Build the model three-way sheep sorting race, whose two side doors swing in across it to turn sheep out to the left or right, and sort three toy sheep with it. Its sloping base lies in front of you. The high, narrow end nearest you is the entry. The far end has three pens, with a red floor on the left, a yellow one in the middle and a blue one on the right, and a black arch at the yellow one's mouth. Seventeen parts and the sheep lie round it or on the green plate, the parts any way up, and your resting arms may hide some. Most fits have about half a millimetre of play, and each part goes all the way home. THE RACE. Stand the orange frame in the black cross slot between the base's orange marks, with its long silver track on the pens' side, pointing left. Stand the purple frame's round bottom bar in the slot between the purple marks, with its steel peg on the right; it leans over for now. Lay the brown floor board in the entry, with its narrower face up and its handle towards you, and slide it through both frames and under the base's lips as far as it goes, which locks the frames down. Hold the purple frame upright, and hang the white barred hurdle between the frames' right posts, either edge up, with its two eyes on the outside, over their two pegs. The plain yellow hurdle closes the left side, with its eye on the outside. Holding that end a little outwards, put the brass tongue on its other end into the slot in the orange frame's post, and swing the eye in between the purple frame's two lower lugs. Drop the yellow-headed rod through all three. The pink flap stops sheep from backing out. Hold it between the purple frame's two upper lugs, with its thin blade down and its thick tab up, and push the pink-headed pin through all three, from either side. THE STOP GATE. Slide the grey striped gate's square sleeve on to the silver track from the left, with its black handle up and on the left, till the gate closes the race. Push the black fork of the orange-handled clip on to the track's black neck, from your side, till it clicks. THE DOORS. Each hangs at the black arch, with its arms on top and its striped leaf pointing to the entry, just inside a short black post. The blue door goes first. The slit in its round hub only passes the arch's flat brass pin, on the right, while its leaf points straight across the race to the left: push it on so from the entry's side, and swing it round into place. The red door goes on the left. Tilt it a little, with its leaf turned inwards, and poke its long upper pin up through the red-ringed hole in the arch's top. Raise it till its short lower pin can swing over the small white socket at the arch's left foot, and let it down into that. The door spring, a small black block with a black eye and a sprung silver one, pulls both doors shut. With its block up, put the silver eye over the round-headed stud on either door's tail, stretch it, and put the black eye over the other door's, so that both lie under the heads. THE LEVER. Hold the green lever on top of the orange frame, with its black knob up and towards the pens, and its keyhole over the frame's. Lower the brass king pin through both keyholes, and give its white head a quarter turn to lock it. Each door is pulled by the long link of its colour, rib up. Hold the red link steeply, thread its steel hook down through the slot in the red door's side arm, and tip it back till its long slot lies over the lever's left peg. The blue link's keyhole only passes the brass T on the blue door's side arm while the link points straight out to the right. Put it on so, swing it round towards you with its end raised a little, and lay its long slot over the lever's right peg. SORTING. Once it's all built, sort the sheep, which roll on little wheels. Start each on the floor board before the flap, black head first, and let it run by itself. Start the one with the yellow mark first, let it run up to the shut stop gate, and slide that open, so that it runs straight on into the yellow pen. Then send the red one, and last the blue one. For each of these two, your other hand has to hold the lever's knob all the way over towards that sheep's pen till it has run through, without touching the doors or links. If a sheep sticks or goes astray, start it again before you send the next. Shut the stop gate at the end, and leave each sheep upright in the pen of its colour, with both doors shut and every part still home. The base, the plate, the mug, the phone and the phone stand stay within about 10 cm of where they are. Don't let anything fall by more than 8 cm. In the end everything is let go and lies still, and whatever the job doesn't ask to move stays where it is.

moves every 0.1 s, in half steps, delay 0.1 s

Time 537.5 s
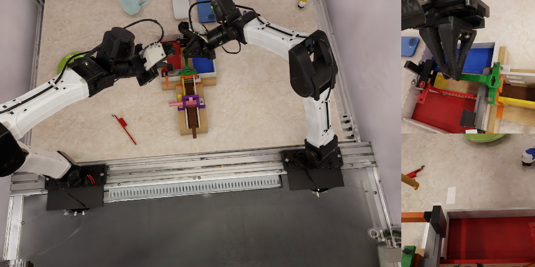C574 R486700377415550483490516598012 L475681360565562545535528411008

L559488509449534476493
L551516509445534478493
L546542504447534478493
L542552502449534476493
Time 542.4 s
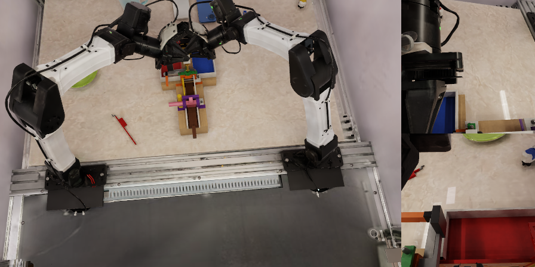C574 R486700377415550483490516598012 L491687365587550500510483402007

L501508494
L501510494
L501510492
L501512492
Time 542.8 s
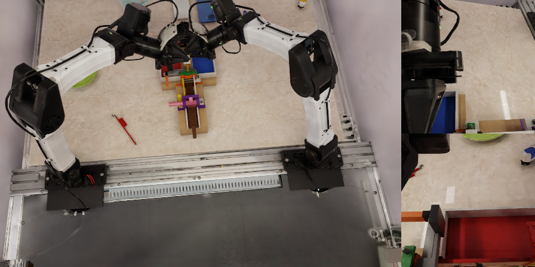C574 R486700377415550484490516598012 L491687365587550500510483402007

L501514492
L501514492
L501514492
L501514494
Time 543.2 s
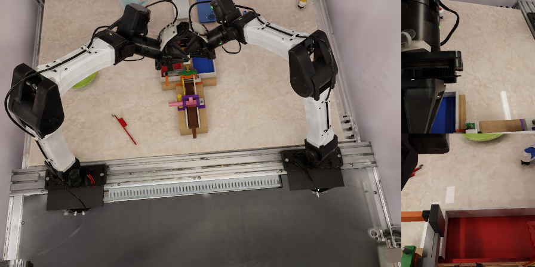C574 R486700377415550484490516598012 L491687365587549501510484402008

L501514494
L501514494
L499512496
L500508500
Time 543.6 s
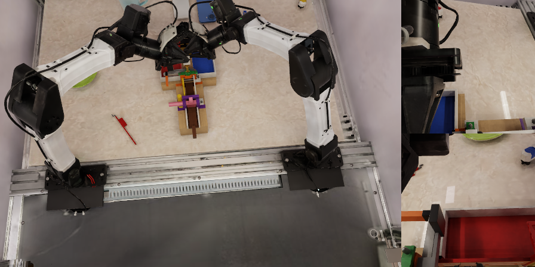C574 R486700377415550484490516598012 L491688365587549500510483402007

L500504502
L500504500
L500504502
L500504502
L500504502
L500504502
L500504502
L500504502
hold
L500504500
L500506500
L500506500
L500508498
L500510498
L500512498
L500514498
L500516498
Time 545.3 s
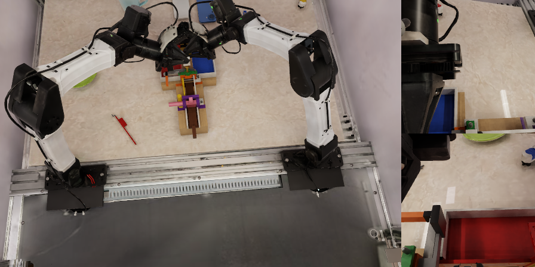C574 R486700377415550483490516598012 L491689365586550501510483402008

L501516496
L500518498
L500518498
L501518496
L500518498
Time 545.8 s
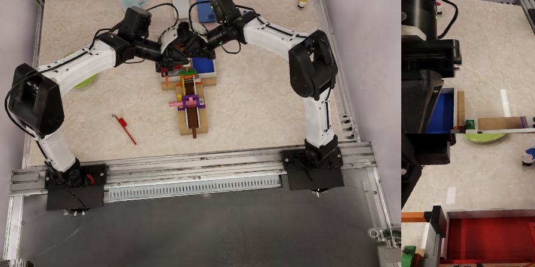C574 R486700377415550483490516598012 L491690364586550501511483402008

L500516498
L500512498
L500512498
L500512498
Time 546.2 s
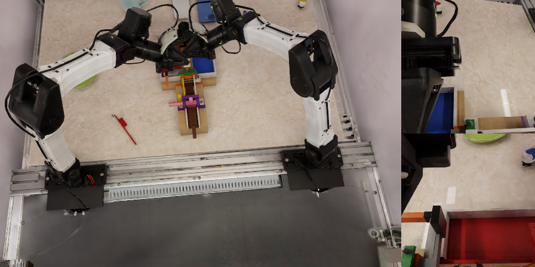C574 R486700377415549483490516598012 L491691364586550501511484402008

L500510498
L500506500
L500504500
hold
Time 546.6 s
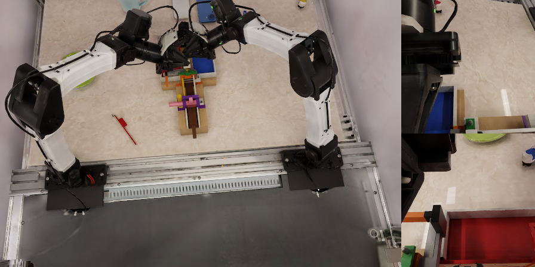C574 R486700377415549483490516598012 L491692364587550501511484402008

hold
L500506498
L502508498
L502510498
R500502500 L502510498
R502502500498500500490 L502508498500502498493
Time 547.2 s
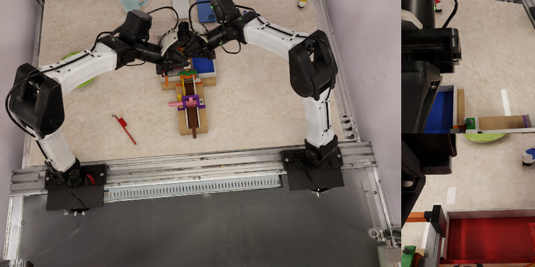C574 R486700377415549483490516598012 L491692364587550501511483402008

L502506498
R502504500 L502508498
R502504500 L502508498
R502504500 L502510498
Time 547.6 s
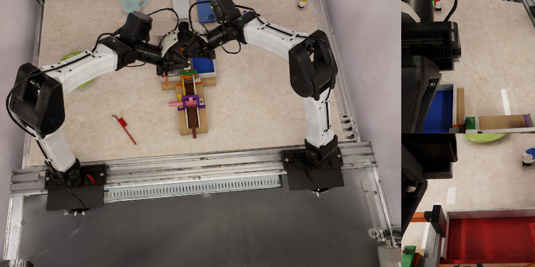C574 R486700377415549483490516598012 L491694364587550501511483402008

R502504500 L502510498
R502504500 L502512498
R502506500 L502512498500500500493
R502506500 L502508498
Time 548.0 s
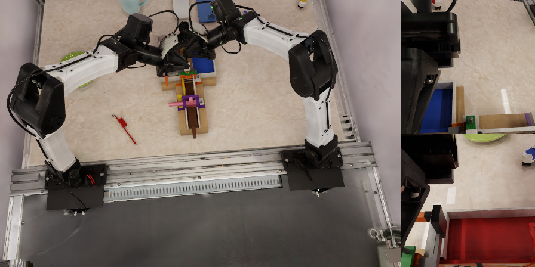C574 R486700377415550483490516598012 L491695364587550501510483402008

R500506500496500499490 L502508498498498502493
R500504500 L501508496
R500504498 L500506498
L502506498
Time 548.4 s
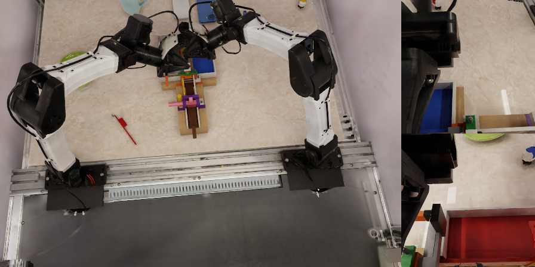C574 R486700377415550483490517598012 L491696363587549501511483402007

L500504498
L500504498
L500504498
L500504498
L500504498
L500504498
L500504498
L500504498
L500504498
L500504498
L500504498500498502493
L500504500
L500504500500496502493
hold
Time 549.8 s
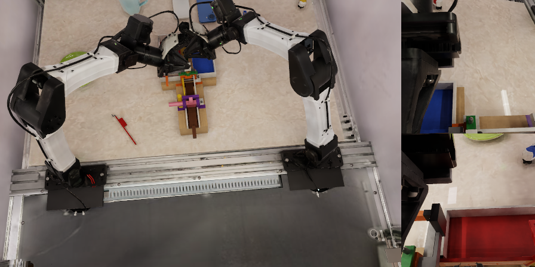C574 R486700377415549482490518598012 L491696364587549501511483402008

L500504498500496502493
hold
L500502498500494502493
hold
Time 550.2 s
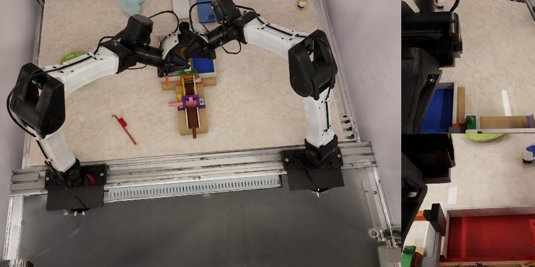C574 R486700377415549483490518598012 L491696364587550503513483402008

L500502500500492502493
L500502500500492502493
L500502502500490502493
L500502502500488502493
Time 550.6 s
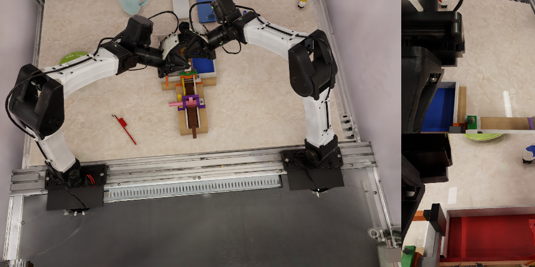C574 R486700377415549483490518598012 L491696364586551505516482403008

L500502502500486502493
L499502504500484502493
L497502504500482502493
L497502504500482502493
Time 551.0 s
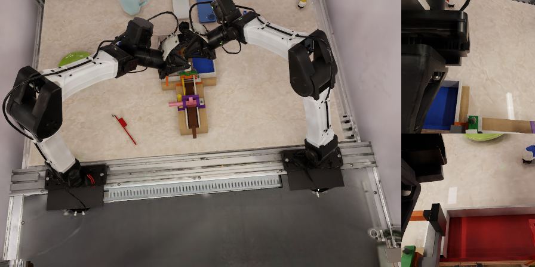C574 R486700377415549483490518598012 L491696364585551510522483404008

L497502504500480502493
L499502504499480504493
L497502504499480504493
L497502504499480504493
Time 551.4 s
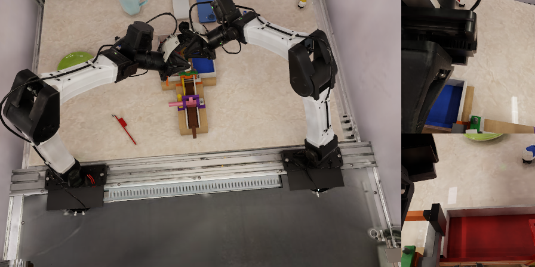C574 R486700377415549483490518598012 L491696364583553519532483407008

L497504504500480502493
L497502504500480502493
L498502502500482502493
L500502498498484502493
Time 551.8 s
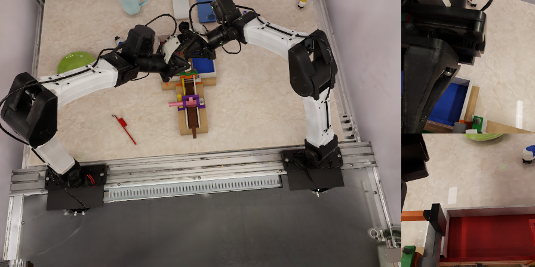C574 R486700377415549483490518598012 L491696364580554525539484410008

L498502498498490502493
L498502498498494502493
hold
hold
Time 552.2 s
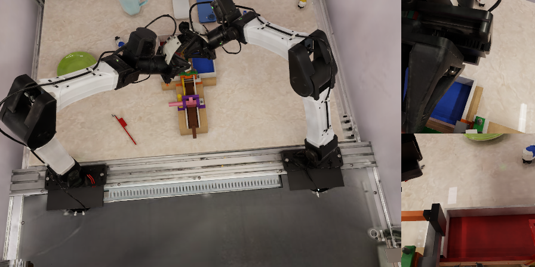C574 R486700377415549483490518598012 L491696364578555530544484412008

L499502496
L499502496
L499502496
L499502496
L501502496
L499504496
L501502496
L499502496
L499502496
L499502496500500500493
L498502498500498500493
hold
L498502498498496500493
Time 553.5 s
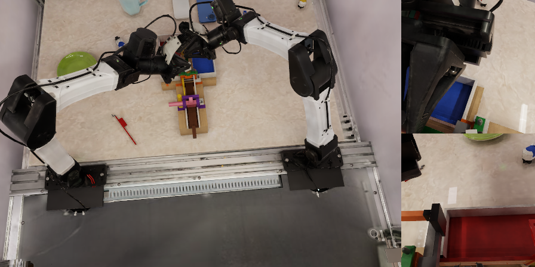C574 R486700377415549483490518598012 L491696364578555531546484413008

hold
L498502498498496500493
L498502498498496500493
L498502498500494500493
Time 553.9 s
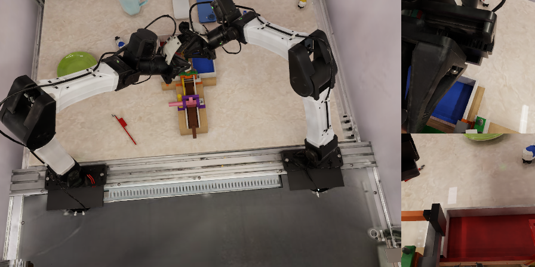C574 R486700377415549483490518598012 L491696364577555532548484414008

L498502500500494500493
L498502500500492502493
L496502501498490502493
L496502501498488502493
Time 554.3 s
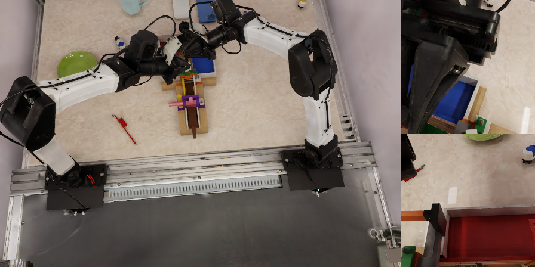C574 R486700377415549482490518598012 L491696364575556535551485415008

L496500501498486502493
L496500501498484502493
L496500501498482502493
L494500501498482502493
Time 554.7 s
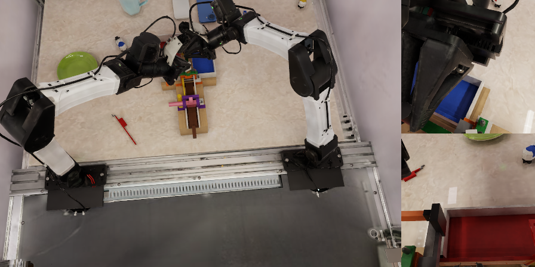C574 R486700377415549483490518598012 L491696365572557540556486419008

L494500501498482502493
L493500503498482502493
L493500503498482502493
L494500501498482502493
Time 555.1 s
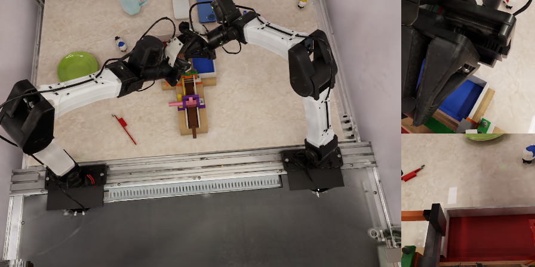C574 R486700377415549482490518598012 L491696365568558546563487424008

L494500501498482502493
L494502501498482502493
L494502501498482502493
L494502501496482501493
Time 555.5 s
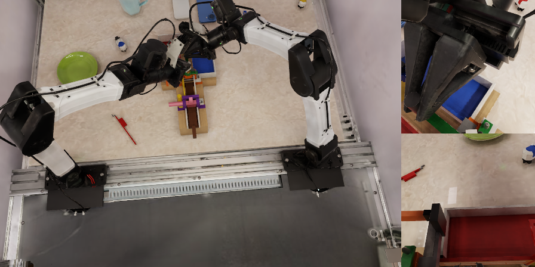C574 R486700377415549482490518598012 L491696365562559552570488429008

L494502501496482501493
L494502501496482501493
L494500501496482501493
L496500499495484503493
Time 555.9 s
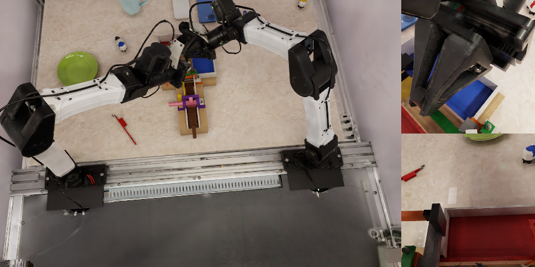C574 R486700377415549482490518598012 L491696365557559557576489436008

L496500501495486503493
L496500501493488503493
L495502503493490503493
R499500504 L493504505493488503493
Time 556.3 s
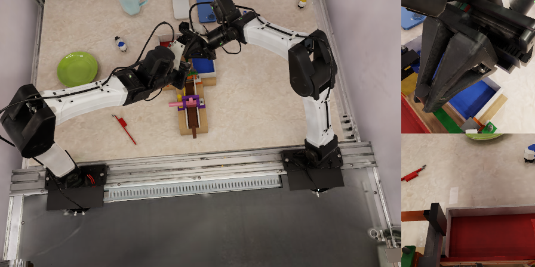C574 R486700377415549482490519598012 L491696364553559561580490441008

L493504505493486503493
L493502505493484503493
L493502505493488503493
L493504505493492503493
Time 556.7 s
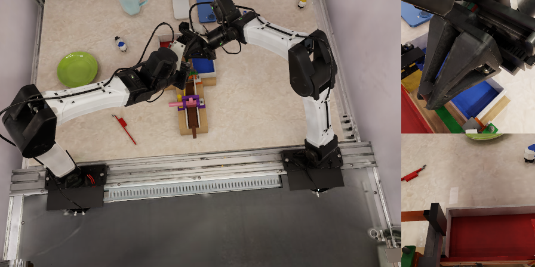C574 R486700377415549482490519598012 L490696364548560564584490447008

L495502505496494501493
L495502503496496501493
L495504503
L495502503
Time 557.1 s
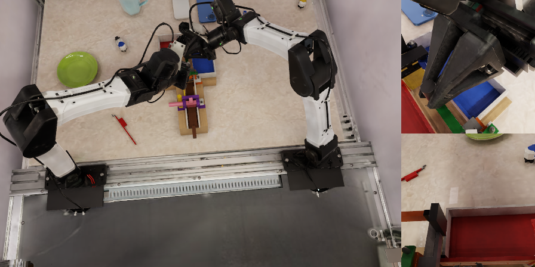C574 R486700377415549482490519598012 L490696365547560565585490448008

L495502503
L495502503
L496502501
hold
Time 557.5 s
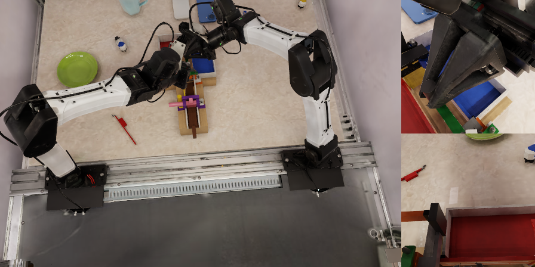C574 R486700377415549482490519598012 L490696365546561564585490449008

L498502498498496502493
L498502498498492502493
L498502498497488504493
L496502501499482504493
L496502501499480504493
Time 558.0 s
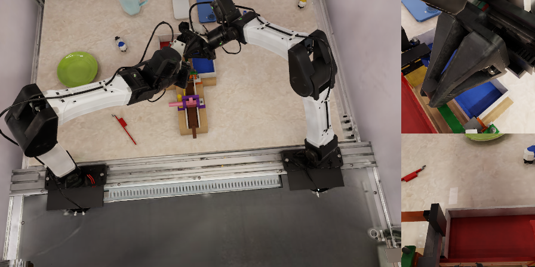C574 R486700377415549482490518598012 L490696365544562565587489452008

L494502499501480504493
L494502499501480504493
L494502499501480504493
L494502499499478504493
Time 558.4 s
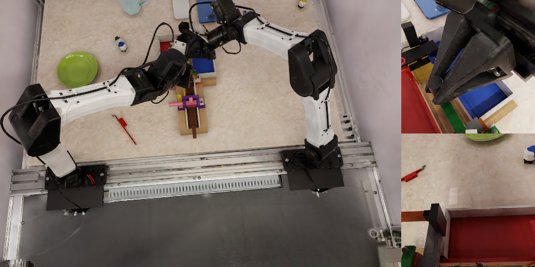C574 R486700377415549482490518598012 L490696365537563569591491460008

L494502499499478504493
L494504499499478504493
L494504499501480504493
L494504497501480504493
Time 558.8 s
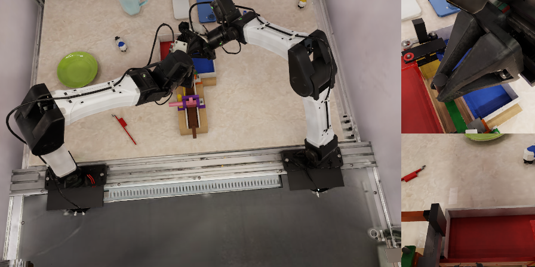C574 R486700377415549482490518598012 L490696365530564571594492467008

L494504497501480504493
L494504497501480504493
L494504497501480506493
L494504497499480506493
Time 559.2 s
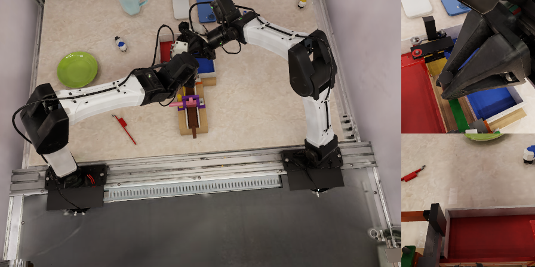C574 R486700377415549482490518598012 L490696365523564573597493476008

L494504497499480506493
L492504497501480504493
L493504495501480504493
L493502495501480504493
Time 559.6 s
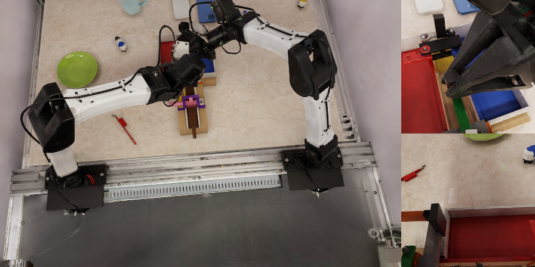C574 R486700377415549482490518598012 L489696365515565575599495484008

L494502497501480504493
L495502495501480504493
L497502495501480504493
L497502495501482504493
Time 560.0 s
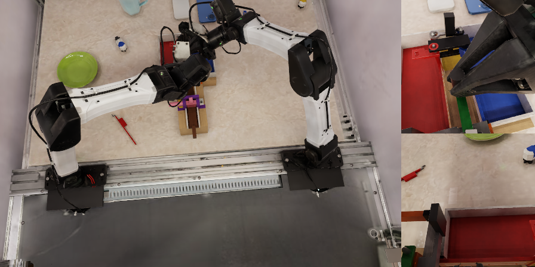C574 R486700377415549482490518598012 L489696365508565575600496493008

L497502495501484504493
L497502495501484504493
L497502495501486504493
L497502495501486504493
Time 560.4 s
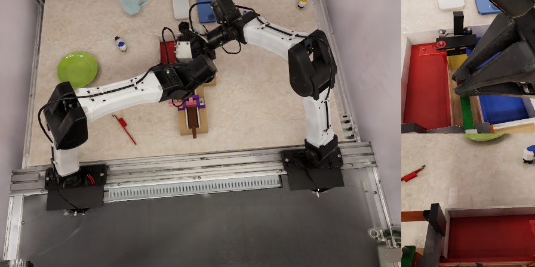C574 R486700377415549482490518598012 L489696365501565576600498501008

L495502495501486504493
L499500496502486502493
L503500496504488503493
L503500496504492501493
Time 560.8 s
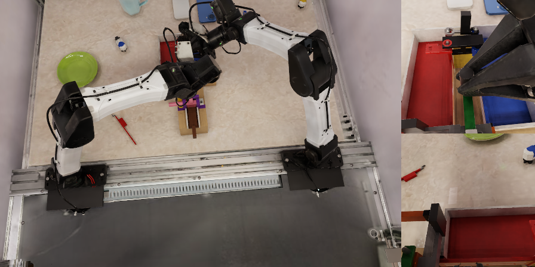C574 R486700377415549482490518598012 L489696366494566575600499508008

L505500497
L505498497
L505500497
L505500497
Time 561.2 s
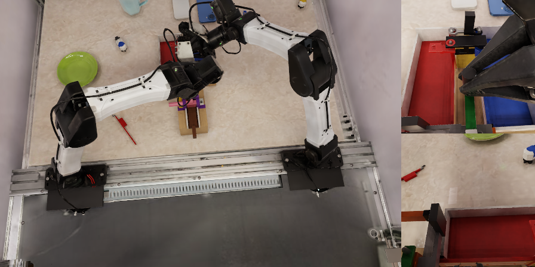C574 R486700377415549482490518598012 L489696365493565575599499510008

L505500497
L504500499
L504500499
L504500499
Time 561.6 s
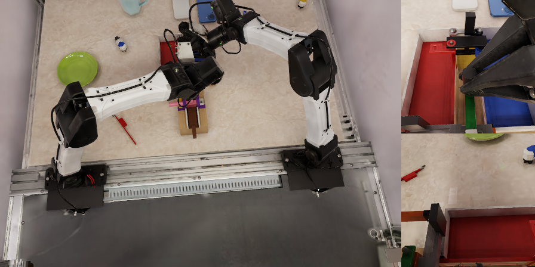C574 R486700377415549482490518598012 L489696365492565576599499510008

L504500499
hold
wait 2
R500500500500500498514 L502500500
R500500500500500498512
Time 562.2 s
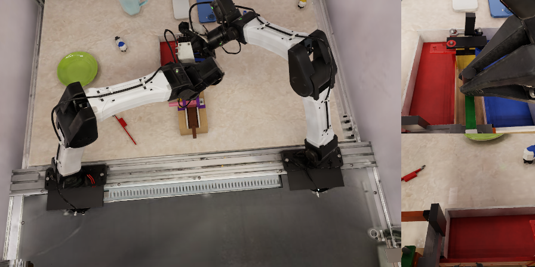C574 R486700377415549482490518598012 L489696365492564576599500510008

R502498500500500498511
R504498501
R508494501 L500500500500500500514
R512494502 L500500500500500500512
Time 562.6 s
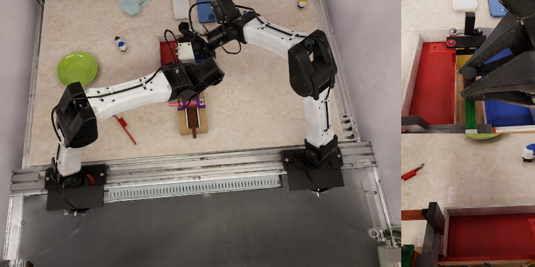C574 R486701377415550482490518598024 L489696365492564576599500510008

R514492503 L498500498500500500511
R517488505 L498494502
R519484508 L496488501
R521478508 L496484499
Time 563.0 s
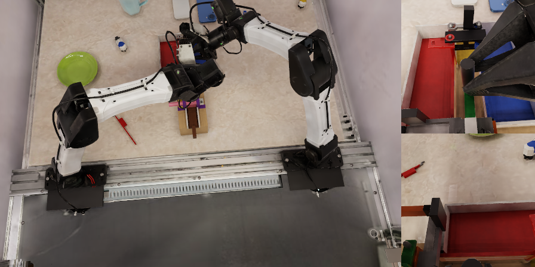C574 R487701377416551482490518598024 L489697364492565575600501509019

R517478505 L497482495
R512476502 L497478493
R506476499 L494476489502496500500
R504474499501500506500 L490474486502496502500
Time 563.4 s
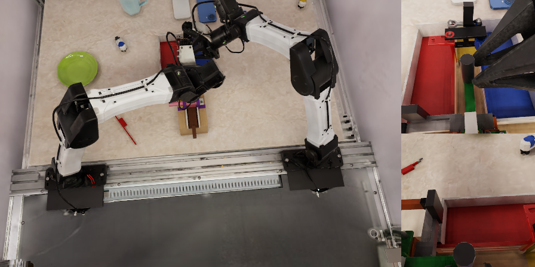C574 R489702378416552482491519598024 L489698363492566575600503509019

R524462502501500506500 L490458476501504506500
R544452506501500506500 L498442467501510508500
R542452504501498506500 L487436473497520516500
R529458499503498507500 L475430483494526521500
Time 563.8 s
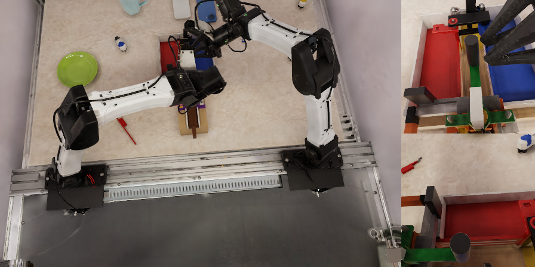C574 R492700380416552483492519598024 L488698358489568573599510506019

R510468488501496504500 L460432495491530527500
R499476484501494504500 L454436498488534530500
R499478484499496504500 L449446501486536532500
R497478485501496506500 L443458502485536536500
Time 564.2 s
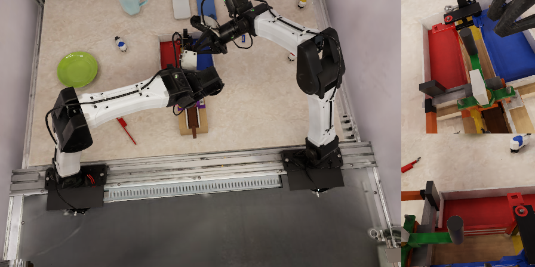C574 R495699381416552484493518598024 L486694355490571570597524489019

R496478489501496506500 L443464500483538536500
R498482489 L444464496483540536500
R498496491 L446464494484542534531
R499506494 L446462494484542532531
